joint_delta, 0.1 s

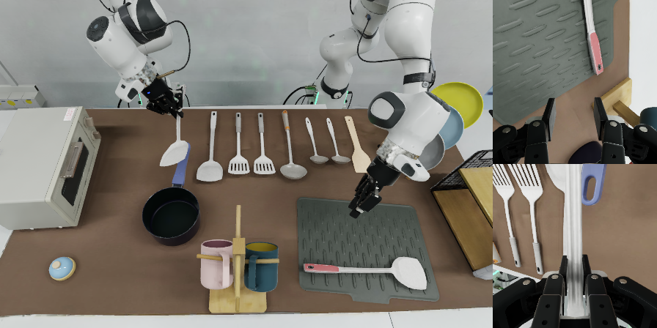R joints 28 -32 -16 -149 19 121 6, 358 -239 186, -4 41 -91, 0 -91 -41, 16. L joints 18 16 -31 -111 -26 151 -53, 702 278 153, 40 -41 -82, 80 -28 52, 42. Camera 1056 -53 883, -58 4 -82, 3 100 2

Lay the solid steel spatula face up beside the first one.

R442447553462388473554484 L398592609650699405278501
